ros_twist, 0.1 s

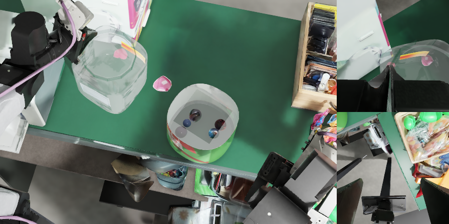R 273 -275 329, 51 -1 -86, -2 -100 1, 87. L 417 270 260, 93 -20 -29, -25 -96 -12, 1. Camera -52 -225 1336, 34 21 -92, 53 -85 0

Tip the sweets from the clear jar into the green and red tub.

right_twist: {linear: {x: 0.000, y: 0.000, z: 0.000}, angular: {x: 0.00, y: 0.00, z: 0.00}}
right_gripper: {position: 0.087}
left_twist: {linear: {x: 0.000, y: 0.001, z: -0.040}, angular: {x: -0.03, y: 0.01, z: -0.02}}
left_gripper: {position: 0.000}
